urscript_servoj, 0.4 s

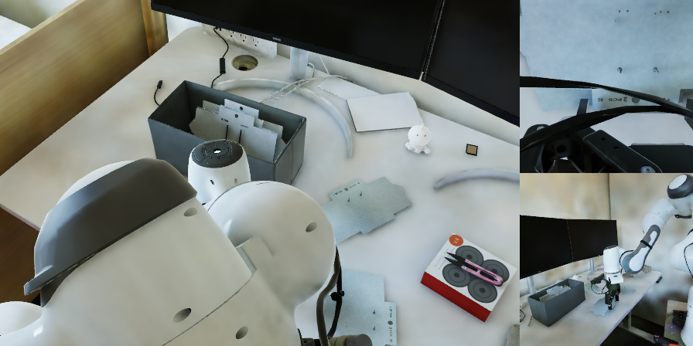R joints -90 38 68 -147 -68 142 -141, 405 -83 15, 0 -1 -100, -4 -100 1, 88. Camera -72 -336 915, 62 25 -74, 38 -93 0
servoj([-1.5738, 0.6719, 1.1897, -2.5653, -1.1883, 2.4744, -2.4629])
rq_move(0)

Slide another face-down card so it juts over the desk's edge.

servoj([-1.5330, 0.6868, 1.1410, -2.5539, -1.2164, 2.4887, -2.4437])
